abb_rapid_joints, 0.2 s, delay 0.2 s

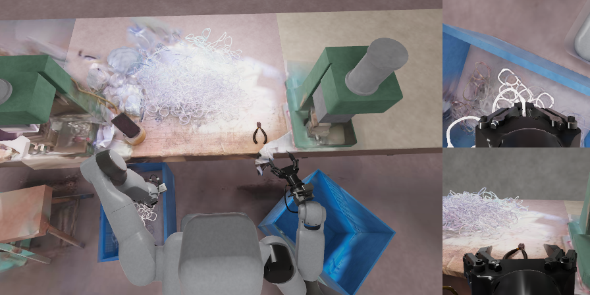R joints -98 65 71 136 38 -34 -27, 415 -310 144, 92 29 -25, 29 -96 -2, 88. L joints -40 -63 147 -108 -94 14 -18, 293 365 -246, 6 19 -98, -88 -46 -14, 4. Camera 79 -38 1154, 35 -1 -94, -3 -100 0
T_ROB_R: MoveAbsJ [-98.1,64.6,71.4,135.7,37.5,-34.2,-26.6], vmax, fine, tool0;
T_ROB_R: g_MoveTo 87.8;
T_ROB_L: MoveAbsJ [-40.0,-62.8,147.4,-108.3,-94.0,13.9,-17.9], vmax, fine, tool0;
T_ROB_L: g_MoveTo 3.7;

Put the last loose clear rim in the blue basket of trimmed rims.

T_ROB_L: MoveAbsJ [-30.5,-59.8,145.3,-97.6,-89.6,12.6,-15.1], vmax, fine, tool0;
T_ROB_L: g_MoveTo 0.0;
